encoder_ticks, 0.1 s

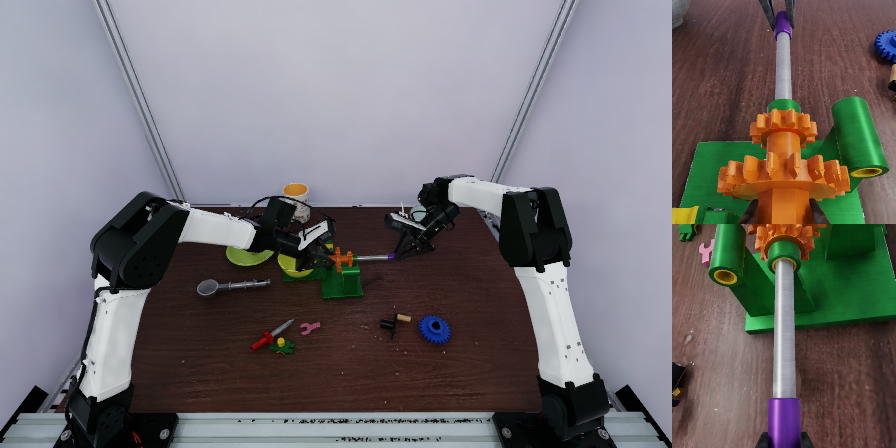R joints 16 135 114 -74 -47 -76, 396 -170 91, -25 69 -68, 96 8 -27, 16. L joints -34 123 80 0 43 33, 380 15 92, 7 -86 -51, -100 -8 -1, 25. Camera -171 6 665, 77 -1 -63, 0 -100 1
2225,3589,3349,1207,1514,1182,16,1664,3450,2961,2049,2536,2425,25

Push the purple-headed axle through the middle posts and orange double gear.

2233,3588,3355,1212,1524,1188,0,1664,3450,2962,2048,2536,2425,12
